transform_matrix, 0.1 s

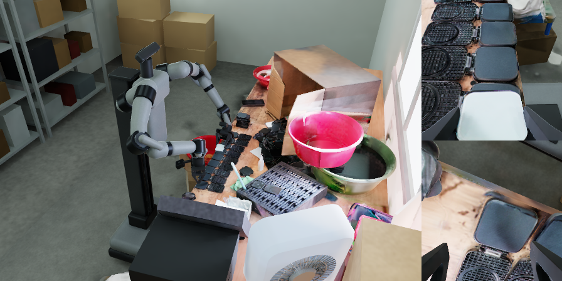R 291 -131 70, -1 0 -100, -41 91 1, 60. L 306 184 57, -1 -90 -43, -100 2 0, 46. Camera 829 -1456 1272, -28 78 -56, 94 34 0
right matrix: -0.913 -0.407 -0.011 0.291 -0.407 0.913 0.005 -0.131 0.008 0.009 -1.000 0.070; gripper: 0.060
left matrix: -0.009 -1.000 -0.014 0.306 -0.427 0.016 -0.904 0.184 0.904 -0.003 -0.428 0.057; gripper: 0.046

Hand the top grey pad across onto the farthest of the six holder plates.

right matrix: -0.887 -0.461 -0.012 0.286 -0.461 0.887 -0.002 -0.151 0.011 0.004 -1.000 0.067; gripper: 0.061
left matrix: -0.002 -1.000 -0.015 0.303 -0.438 0.014 -0.899 0.202 0.899 0.005 -0.438 0.053; gripper: 0.042
